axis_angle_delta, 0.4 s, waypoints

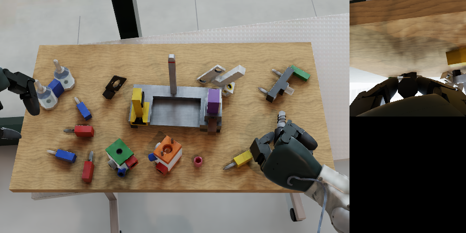R 309 -173 122, 80 -9 -59, 13 99 3, 24, tips -26 62 123, -24 93 120, -53 37 50. L 281 262 248, -34 -58 -74, 92 -37 -13, 40, tips 20 56 120, 22 103 118, 49 35 46. Camera 1 3 803, 46 3 -89, 1 -100 -3

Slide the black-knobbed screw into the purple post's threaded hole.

right position: 4.3 -2.3 5.8; rotation: 0.64 -0.26 -0.72 21.5; gripper: 0.0; thumb: 0.0 0.0 0.0; index: 0.0 0.0 0.0
left position: 0.0 0.0 0.0; rotation: -0.93 -0.37 0.00 0.1; gripper: 4.6; thumb: 0.0 0.1 0.0; index: 0.0 -0.1 0.0
